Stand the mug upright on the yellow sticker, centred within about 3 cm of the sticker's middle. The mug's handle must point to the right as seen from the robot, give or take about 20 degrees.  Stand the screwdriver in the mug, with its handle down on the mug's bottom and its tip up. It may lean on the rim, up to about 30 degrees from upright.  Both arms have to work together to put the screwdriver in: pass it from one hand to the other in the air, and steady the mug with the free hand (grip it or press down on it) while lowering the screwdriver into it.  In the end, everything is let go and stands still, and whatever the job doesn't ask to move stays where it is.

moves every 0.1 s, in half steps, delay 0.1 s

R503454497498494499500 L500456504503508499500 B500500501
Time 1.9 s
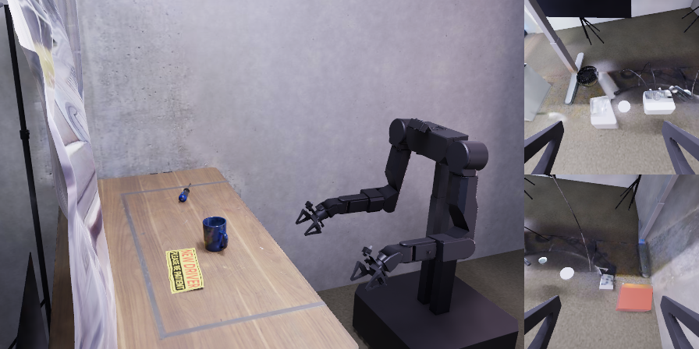C520 R547762785420555478465487593100e654739833 L592759659423550461463515592099e705738695

R504408495496490499500 L502412507504514500500
R496364499495490507500 L500368500500514506500
R493358506496492509500 L501360492497512507500
R489356500496492509500 L495358496496510509500
R490356498496494509500 L494358498495508509500
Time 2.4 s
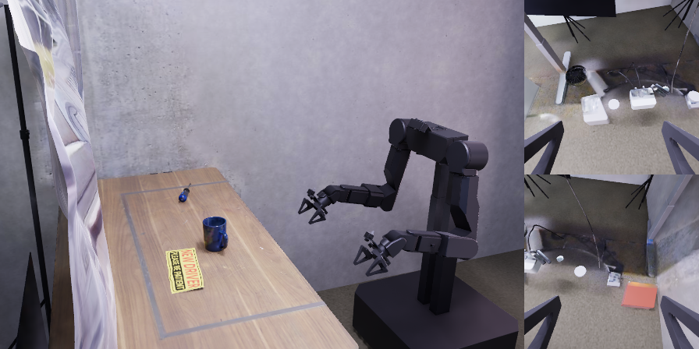C520 R551744783425560470457492590100e651738835 L593742663421555473473509596099e705737691

R491356501496494511500 L496362499495510507500
R496360500496494509500 L496364499497510507500
R497362501497494507500 L500362496497508507500
R496360499496494509500 L500364500497508507500
R497362501496496509500 L500366500495508507500
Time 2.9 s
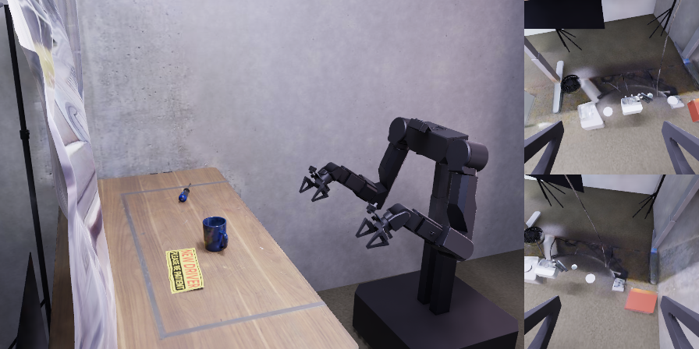C520 R552716781428559464452495587100e639734835 L593714666419556482482506598099e696733682

R497362501496494509500 L500366500495508507500
R497362501496494509500e410446513 L500366500497508507500
R499364504496496509500e395420552 L502368501498506506500e450430417
R503370499501494509500 L502370501498506506500e469400384
R505374498503492508500 L505374504490510503500
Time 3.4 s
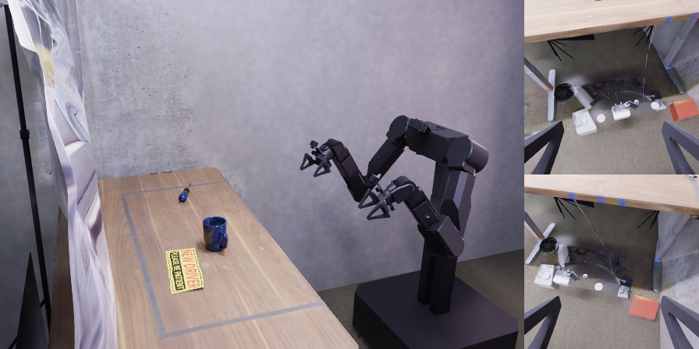C520 R553686780430557457448500585100e618721838 L594686669417555491490501599099e683721669

R506374500507492509500e396312617 L504378506493510502500
R506374500505492508500e419318583 L504380506493508502500e498340386
R508378497503492508500 L506380502493508502500e498344409
R505380498500494504500 L507382505495510502500
R506382496499490502500e470366527 L505382504499512502500
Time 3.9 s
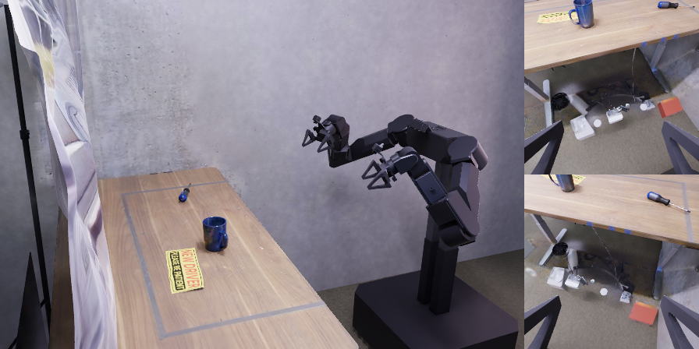C520 R555658777433556451441500580100e597683858 L594657673416555501501500600099e680688643

R497378507500492504500 L501386503502512501500e497378463
R488424515 L500428483e507418475
R487474512 L501470479
R489508507 L499506487
R490506509 L498508489
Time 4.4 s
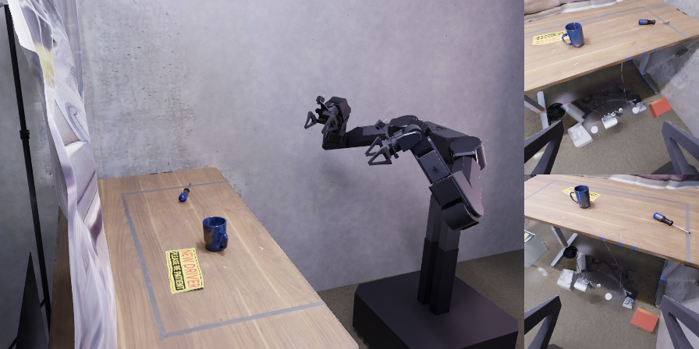C520 R557639776436554446435500576100e592664860 L595639675416553509510499600099e678669637

R490504509 L498508489
R490504509 L500506489
R491504507 L499506491
R496502505 L500504494
L500504496
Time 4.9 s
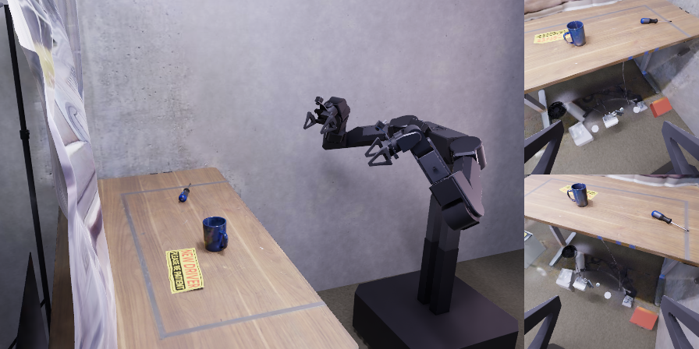C520 R556640777436555447436500577100e592664861 L595639674416554507509500600099e679669636

hold
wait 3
B505500501
B510500502
B515499502
B519499502
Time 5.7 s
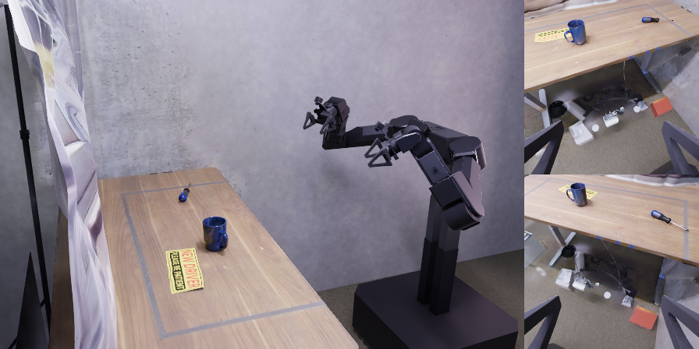C520 R555640777435555447437500577100e592664861 L594640674416554507508499600099e678669636

B521499502
B521499502
B521499502
B521499502
B520499502
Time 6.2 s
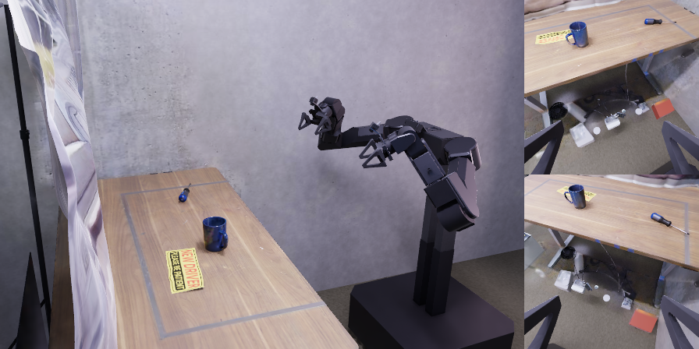C520 R549640775436555447436500577100e586664858 L589640671416554507508499600099e673669634

B520499502
B520499502
B520498502
B520498503
B521498503
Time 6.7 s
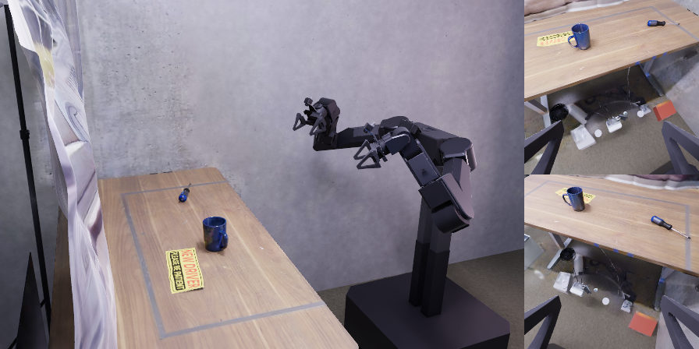C520 R543640772436555447436500577100e579664855 L583640668416554506507499600099e668669631

B521499502
B521499502
B521499502
B520499503
B520499503
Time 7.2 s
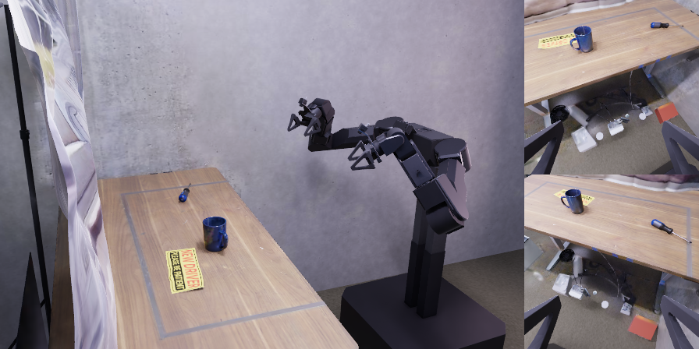C520 R537640769436555446436500577100e573664853 L578640666416554506507499600099e662669629

B520499503
B520499502
B521499502
B521499502
B521499502
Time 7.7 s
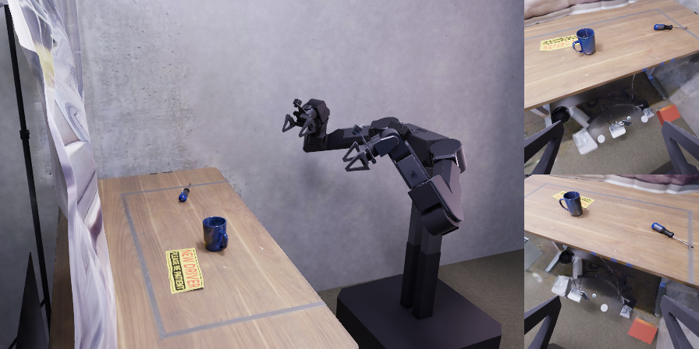C520 R532640766436555446435500576100e567664850 L572640663416554506506499600099e657669627

B521498503
B520498503
B520498503
B520499502
B520499502
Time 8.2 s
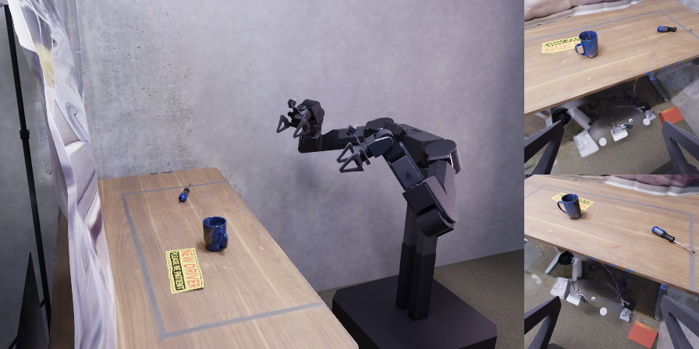C520 R525640763437555446435500576100e560664847 L567640660416554505506499600099e652669624

B521499502
B521499502
B521499503
B521499503
B520499503
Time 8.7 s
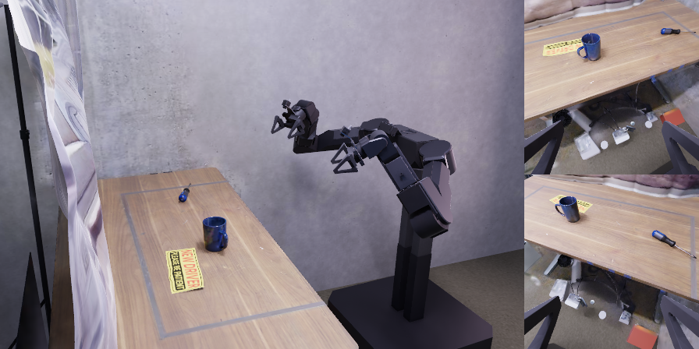C520 R520640760437555445434500575100e554664844 L561640657416554505505499600099e647669622

B520499502
B520499502
B520499502
B521499503
B521499503
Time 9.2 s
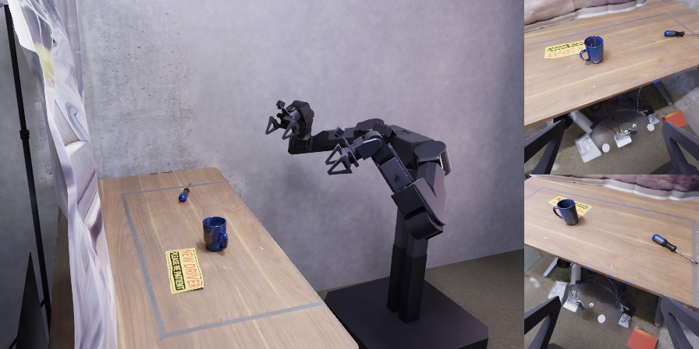C520 R514640756437555445434500575100e547664841 L556640654416554504505499600099e641669620

B521499502
B521499502
B521499502
B520499502
B520499503
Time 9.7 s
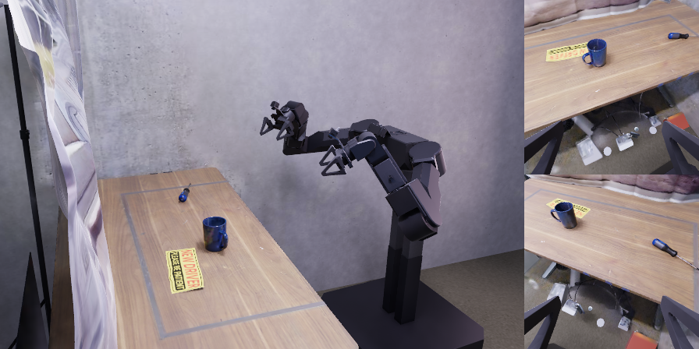C520 R508640753438555445434500575100e541664838 L551640651416554504504499600099e636669617

B520500503
B520500503
B520500502
B521500502
B521500502
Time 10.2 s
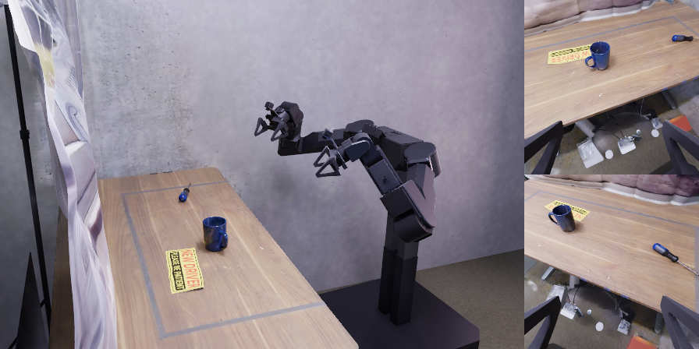C520 R502640750438555444433500574100e534664835 L545640648416554503504499600099e631669615

B521500502
B521500503
B521500503
B520500503
B520500502
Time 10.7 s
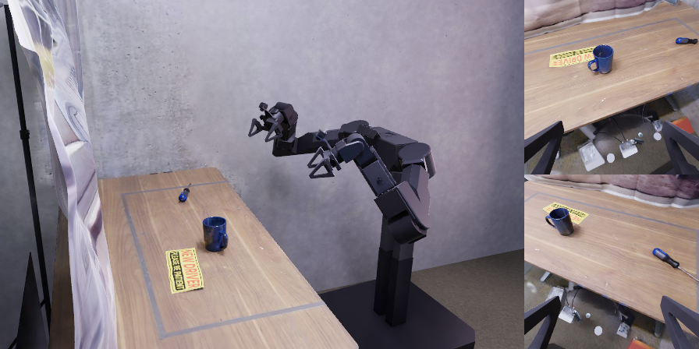C520 R496640747438555444433500574100e528664832 L540640645416554503503499600099e626669612

B520500502
B520500502
B521501503
B521501502
B521501503
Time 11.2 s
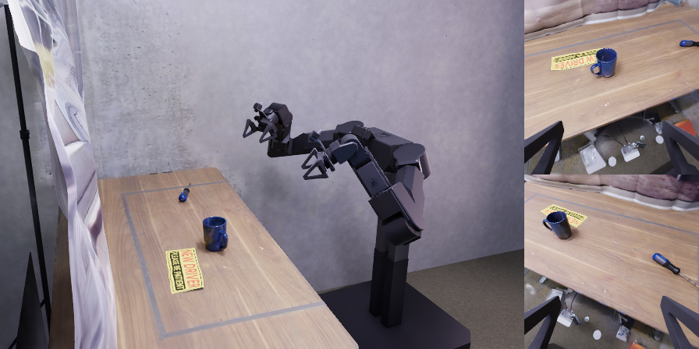C520 R490640744438555444432500574100e522664829 L535640643416554502503499600099e621669610

B521500502
B521500502
B520500503
B520500503
B520500502
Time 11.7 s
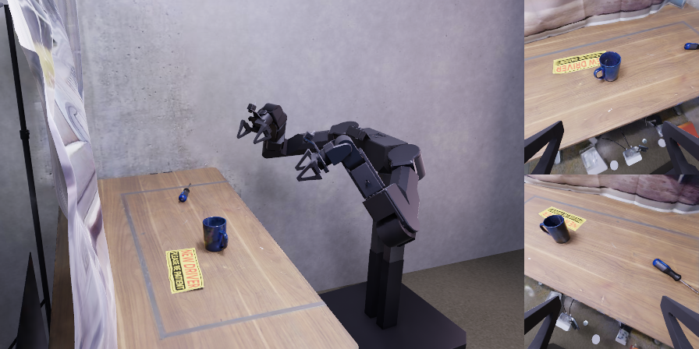C520 R484640741439555443432500573100e515664826 L529640639416554502502499600099e615669607

B520501502
B521501502
B521501502
B521500503
B521500503
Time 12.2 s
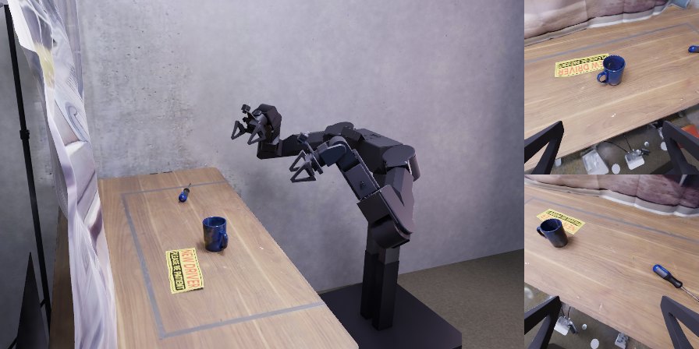C520 R478640737439555443432500573100e509664823 L524640636416554502501499600099e610669604

B521500503
B521500502
B521500502
B520500502
B520501502
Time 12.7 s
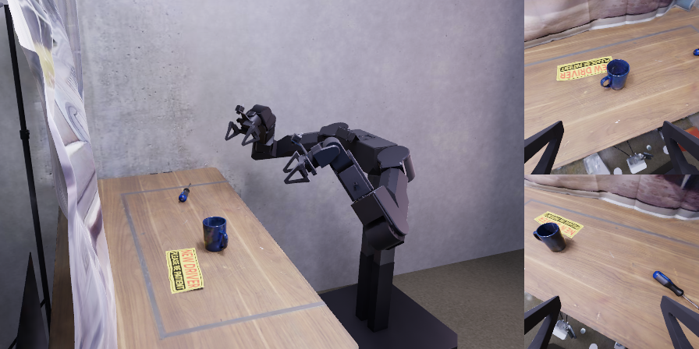C520 R472640734439555443431500573100e503664820 L519640633416554501501499600099e605669602

B520501503
B520501503
B521500503
B521500502
B521500502
